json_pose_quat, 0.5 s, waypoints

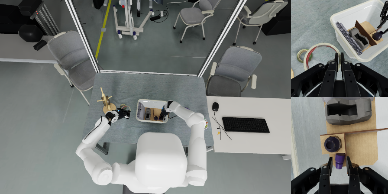R 450 -127 79, -5 24 -97, 98 -17 -9, 33. L 451 147 176, 48 -51 -71, -62 -77 13, 8. Camera -19 35 1291, 48 -2 -88, 0 -100 2
{"right": {"position": [0.450, -0.127, 0.079], "rotation": [0.108, -0.764, -0.633, -0.057], "gripper": 0.033}, "left": {"position": [0.451, 0.147, 0.176], "rotation": [0.181, 0.881, -0.283, 0.333], "gripper": 0.008}}

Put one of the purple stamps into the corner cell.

{"right": {"position": [0.453, -0.123, 0.121], "rotation": [0.109, -0.765, -0.632, -0.052], "gripper": 0.034}, "left": {"position": [0.453, 0.117, 0.183], "rotation": [0.196, 0.877, -0.289, 0.329], "gripper": 0.000}}
